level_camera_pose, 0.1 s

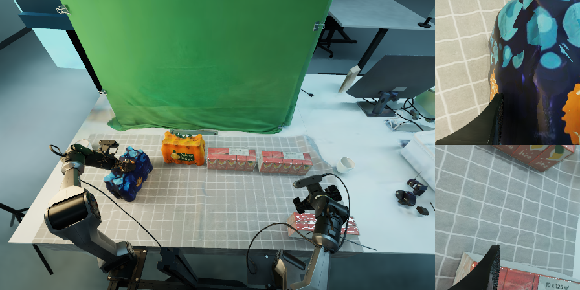R 378 685 303, 27 80 53, 89 -42 18, 99. L -396 745 464, 34 87 35, 93 -26 -27, 96. Camera 890, 2 78 62, 100 -3 0
R595671326527580553589458518099 L401686366534587535593474473096

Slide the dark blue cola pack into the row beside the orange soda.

L399686364532588536594475477055
